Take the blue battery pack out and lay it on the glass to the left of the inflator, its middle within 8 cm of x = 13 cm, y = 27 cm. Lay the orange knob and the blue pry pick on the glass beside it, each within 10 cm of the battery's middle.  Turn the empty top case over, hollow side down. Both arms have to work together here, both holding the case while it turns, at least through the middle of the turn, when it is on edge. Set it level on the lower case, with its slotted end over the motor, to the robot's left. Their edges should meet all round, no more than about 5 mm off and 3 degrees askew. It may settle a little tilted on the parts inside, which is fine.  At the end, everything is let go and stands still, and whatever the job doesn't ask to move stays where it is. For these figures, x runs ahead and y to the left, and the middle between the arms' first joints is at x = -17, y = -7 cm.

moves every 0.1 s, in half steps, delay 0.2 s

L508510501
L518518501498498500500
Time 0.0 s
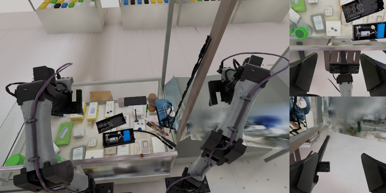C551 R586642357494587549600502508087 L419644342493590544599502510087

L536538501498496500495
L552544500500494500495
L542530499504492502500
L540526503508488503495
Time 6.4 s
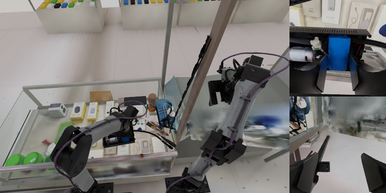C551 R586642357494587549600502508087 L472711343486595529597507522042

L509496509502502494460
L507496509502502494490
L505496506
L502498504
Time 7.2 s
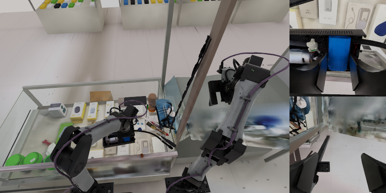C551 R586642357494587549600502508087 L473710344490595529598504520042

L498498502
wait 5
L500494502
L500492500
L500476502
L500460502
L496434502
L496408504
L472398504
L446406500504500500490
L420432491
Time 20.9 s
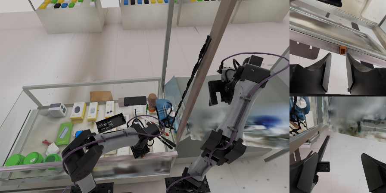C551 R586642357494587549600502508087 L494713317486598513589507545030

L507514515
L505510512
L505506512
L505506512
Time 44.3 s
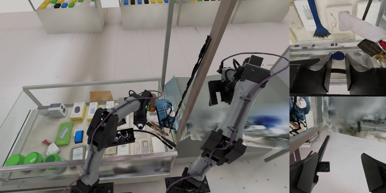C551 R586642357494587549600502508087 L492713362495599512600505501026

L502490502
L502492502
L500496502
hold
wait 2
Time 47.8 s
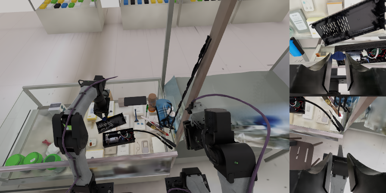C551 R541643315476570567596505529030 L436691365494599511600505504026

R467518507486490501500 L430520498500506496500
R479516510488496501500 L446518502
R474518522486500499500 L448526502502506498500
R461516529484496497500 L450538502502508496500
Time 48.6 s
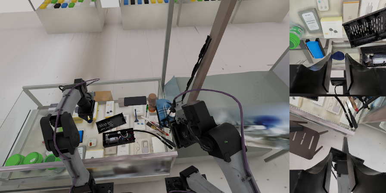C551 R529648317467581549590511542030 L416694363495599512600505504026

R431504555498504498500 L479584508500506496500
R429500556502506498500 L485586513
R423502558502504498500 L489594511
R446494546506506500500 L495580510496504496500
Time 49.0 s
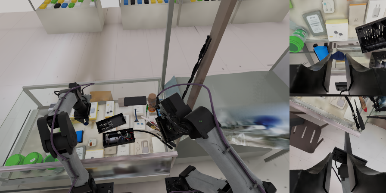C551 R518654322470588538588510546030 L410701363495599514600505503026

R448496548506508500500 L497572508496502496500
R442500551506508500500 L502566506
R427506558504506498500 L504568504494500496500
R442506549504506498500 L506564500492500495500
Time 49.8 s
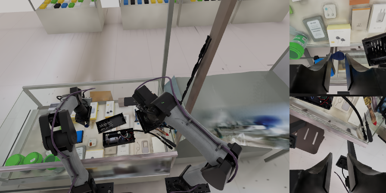C551 R499660335476592531589508545030 L409709364494599515600505502026

R450516552506506498500 L506546497492500495500
R447516556506508498500 L506544497492500495500
R436520567506508498500 L506544497492500495500
R450518552506506498500 L506544497492500495500
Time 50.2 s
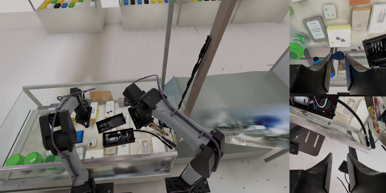C551 R493664340478593530589507545030 L409710364494599515600505502026

R454522552506506497500 L506538497494500496515
R453522556506506497500 L506524497496500496515
R444528570506506497500 L504508500500500498511
R459526555506506497500
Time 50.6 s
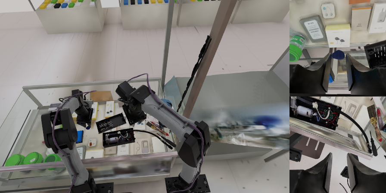C551 R485669348480594529590506544030 L409715364496599512600504501040

R463532555506506497500
R465530561506506497500
R456536577506508497500
R467532561506506497500
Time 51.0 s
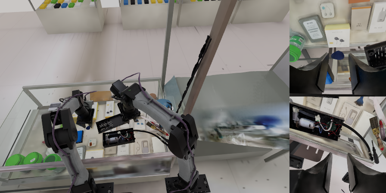C551 R478675354482594528590505543030 L409715364496599512600504501040

R477540560504506496500 L500496502
R481542565504506496500 L500490502
R473548580506506497500 L500486502
R473562580506506495500 L498466498500500500507
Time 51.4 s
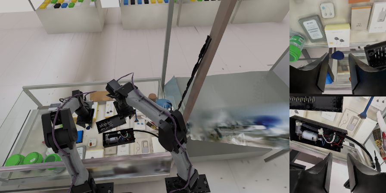C551 R472681361483595527590504543030 L409715364496599512600504501040

R478568572504504494500 L496448496500500500507
R485554561504502494500 L494438496
R490540553506502497500 L491424493502500502510
R494528546506502497500 L489418489502500502510
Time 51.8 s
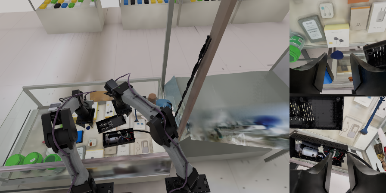C551 R467691370485595526591503541030 L410714364497599512600503501047

R497524538506502497500 L487414485502500502506
R499524536506500497500 L489416487
R504526530504500496500 L491422487
R504522528504500496500 L493434485
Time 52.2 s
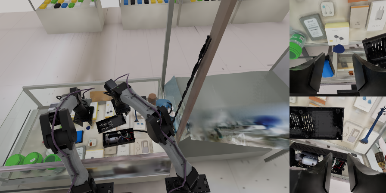C551 R466695374484595527592504540030 L408708364497599512600502502056

R502520528506500497500 L493438485
R500520526506500497500 L493436485
R500520526506500497500 L493432487
R500522526504500496500 L493430489
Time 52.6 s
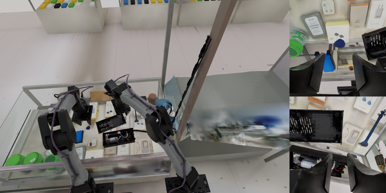C551 R465696375484595527592504540030 L408706363498599511600502502056

R502524524504500494500 L493434489
R502518524504500494500 L493442489
R504514520504502496500 L495448490
R504510520504502496500 L495450490
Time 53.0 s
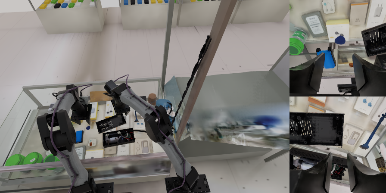C551 R465698376484595527591503540030 L408703363498599511600502502056

R506510519504502496500 L495450492
R506510519504502496500 L495450492
R507510517504500496500 L495456494
R507508513 L497472494
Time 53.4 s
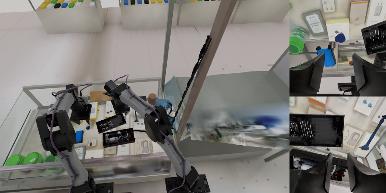C551 R465698377485595528592503540030 L408700363498599512600502502056

R503504508 L497494494
L498506494
L498508496
L498508500
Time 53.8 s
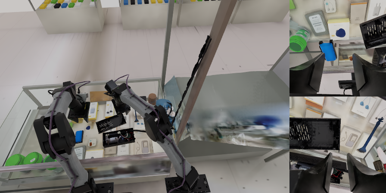C551 R465699378486594530592501540030 L408696362497599514600503501056

L498508500
L498508500
L498508500
L498508500
L498508500
L500508500
L500508500
R500510498 L496506498498498498510
R498520498 L492504495498494494509
R498540496 L485500487497486486511
R500556494 L481496482498480480506
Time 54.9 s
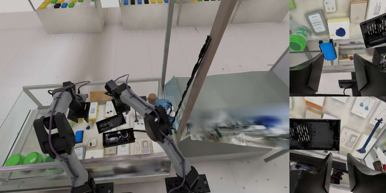C551 R465699379485594530592502540030 L407696362497599514600503502065

R500560494498502498500 L482492476498472470509
R498550500 L486486475499468462506
R496532502 L499488484501474468500
R498530500 L507484487501472464506
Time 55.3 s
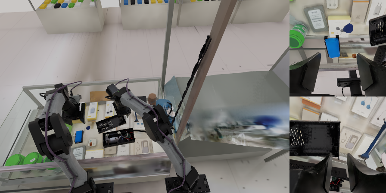C551 R466708378487595529592501540030 L400695357503599513599495515076

R500528500 L517484489501472462505
R502526496 L519484494501476466500
R502522496 L519482494501472464506
R502518496 L524480496501470464506
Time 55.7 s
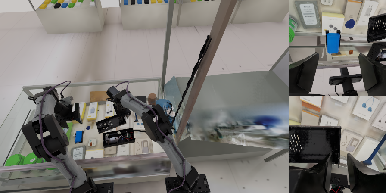C551 R465712379486594530592501540030 L398693355513598515595483528081

R502516496 L526480500501474466500
R505516492 L528480502501474466500
R507514493 L532478507501474466500
R507514491 L531480509500478470500
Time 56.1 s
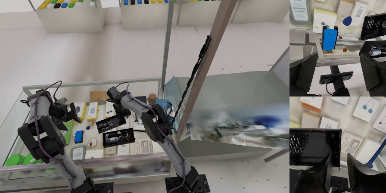C551 R465712379485594531592502540030 L399691353522596518588473539087

R507512491 L529482508500482474500
R507512491 L527484508500484476500
R507510493 L523486508502488480500
R502504496 L520488506501490484500
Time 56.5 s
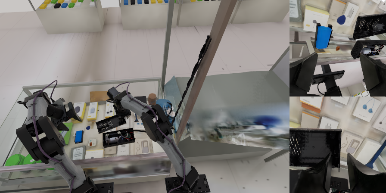C551 R465713379486594530592501540030 L401690354528594520582466546087

R500502498500500500470 L518490505501494486500
R500500500500500500470 L518490505501494486500
R500500498500500500487 L516490503501496488500
L514492503499496490500
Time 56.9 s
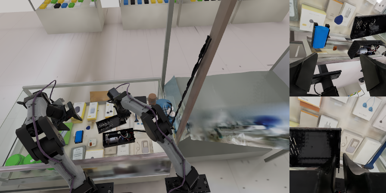C551 R465714379486594530592501540002 L402689354530593522580463548087

L508494503499498492500
L504498502
hold
hold
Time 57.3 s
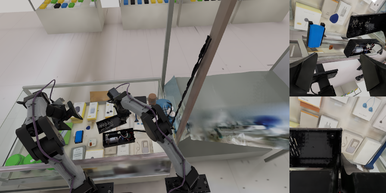C551 R465714379486594530592501540002 L403688355534592522577460549087

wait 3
R500496498
R500492498
R500480500
R500468500
R498446502500500502498
R494426505500500506499
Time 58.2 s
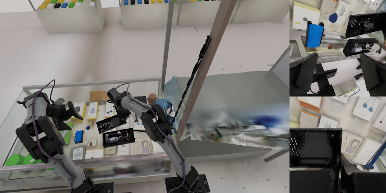C551 R466714379486594530592501540002 L403688354534591522577459549087

R491410507501498514499
R492406503498498520499
R494402498496496530499
R490386495499494542498
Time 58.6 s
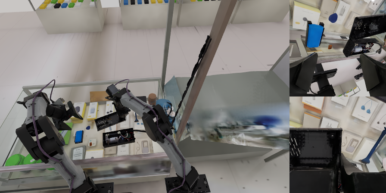C551 R465707380485594530592502539002 L403688354534591522577459549087

R480364496502492552499 L504498502500496498500
R472348496505490559499 L508496503500494496500
R456346500509488563499 L516490505499486488500
R448356496509486563499 L525484510500478480500
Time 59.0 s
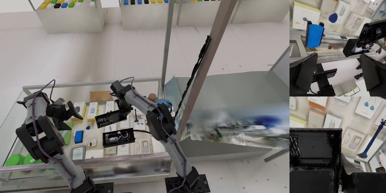C551 R467699380473592527591515538002 L403688354534591522576459550087

R439366491507486561499 L537478513498470472500
R433366488505486563499 L545472514497466466500
R427360488505488565499 L549468512495464459500
R425352488507490565498 L551466512493462457500
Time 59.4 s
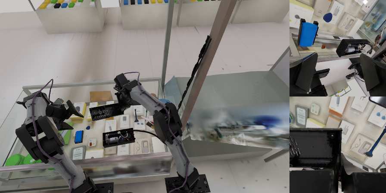C551 R461688380454584527585533541002 L407686357540588525566453559087

R443368491508492553499 L540472505495472467500
R449370490508492551499 L540468505495472467500
R451370488508492549498 L542464507495470463500
R455374488508492547499 L546458508491466457500
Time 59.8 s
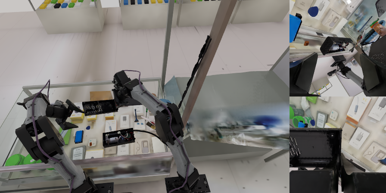C551 R454680380439575526577548542002 L411683359550582529547447570087

R461378489509492543499 L543452510491466457500
R471390488509492535499 L541446511492466455500
R479400486510492529499 L541444511492466455500
R483404487510492527499 L539442509490466453500
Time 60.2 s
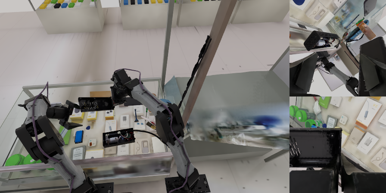C551 R450676380432569525572555542002 L416680361560573532524445580087

R485406487510492525499 L537438511490468455500
R485406487510492525498 L535434513490470455500
R487408487510492525499 L533434511490470455500
R489414489510494523499 L531434509488472453500
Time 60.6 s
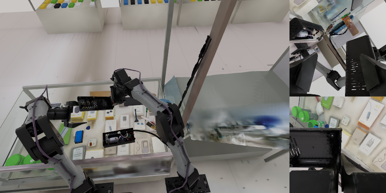C551 R450675380431568525571557542002 L420675364569562536499451587087

R493434491509496517499 L531434509488474453500
R496466498503498508499 L527432510488476451500
L527432508488476451500
R500518504 L530430506488478451500
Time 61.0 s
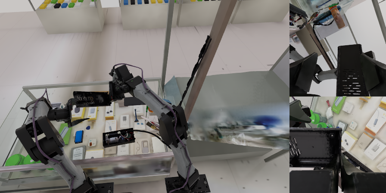C551 R448661378423558527563562547002 L423669366577550540477462590087

R500518504 L530432504490482455500
R500518504 L526438502495486465500
R500518504 L524444502498490474500
R500518504 L524450498502494480500
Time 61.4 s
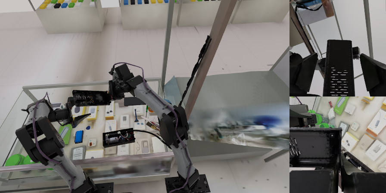C551 R448661378423558526563562547002 L424663368581538545461478589087

R500516504 L526452498503496484500
R500516504 L528456496505498486500
R502512502 L533456495505500488500
R502506500 L533456493507500491500
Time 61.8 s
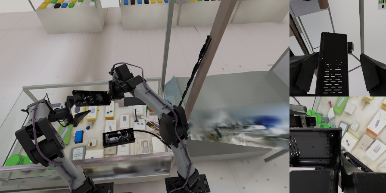C551 R448662378423559526563562547002 L424660369582533547455485588087

L531462492509502493500
L527466492508502495500
L525472492510502497500
L523474492510502497500
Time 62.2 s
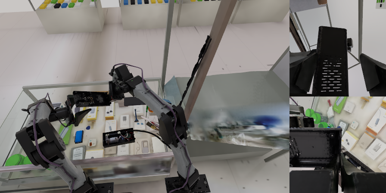C551 R448663378424559525563562546002 L426657369582531548454488588087

L523474490510504499500
L523472490510504499500
L519476492510504499500
L510486495506502498500
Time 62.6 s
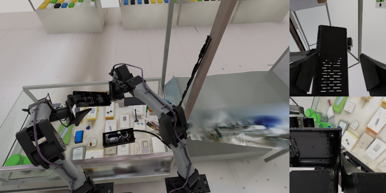C551 R448663378424559525563562546002 L427656369583530548454487588087

L504496498
hold
hold
hold
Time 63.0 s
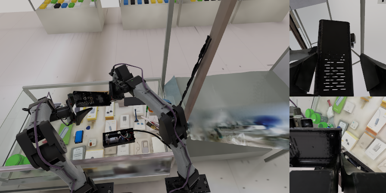C551 R448663378424560525564562546002 L428654368583528548455485588087

hold
L504502498
L510502495500502498500
L521498494
L527488492500504498500
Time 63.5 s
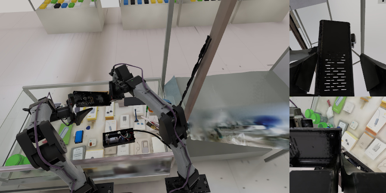C551 R448663379424560526564562546002 L429655368584528547455485588087

L524480496
L518476501
L505482508
L497488516
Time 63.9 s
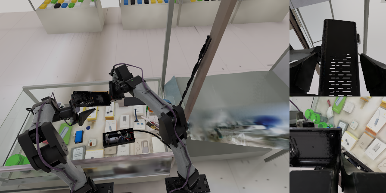C551 R448663379424560526564562546002 L433653367585527546457485589087

L495490518
L492488519
L492488519
L495488518
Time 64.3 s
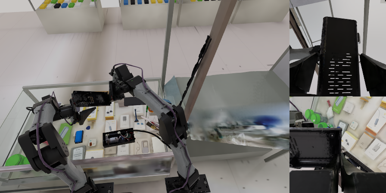C551 R448663379424559526564562546002 L433651368585527546456486589087

L501488514
L505484514
L505484512506502502500
R498502496 L503486508512504505500
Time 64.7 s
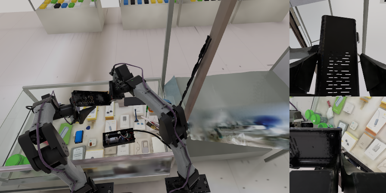C551 R448663379424559526564562546002 L434651369585527546456488589087

L500488504517510509500
L500490502523516514500
L500492500525518514500
R500504496 L500494496521516510500
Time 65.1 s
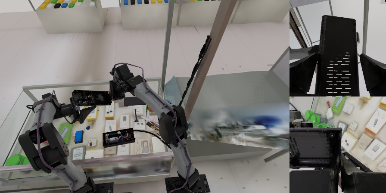C551 R449663380424559527564562546002 L434651369585529545459484590087

R501504492 L502494494516512505500
R498504494 L504492494510508503500
R500504496 L504492496506506500500
R500504498 L504492498506506500500
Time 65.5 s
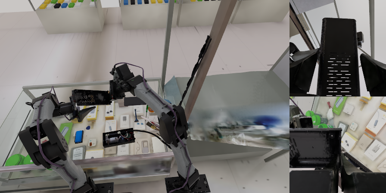C551 R449663380424559526564562546002 L434651369586530542464475590087

L504490498504506498500
L504490500504504498500
L504492498
L504492500
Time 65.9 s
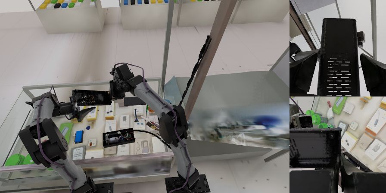C551 R449663379424559526564562546002 L434651369586530541466474590087

L504492500
L502492500
L502492500
L502494502
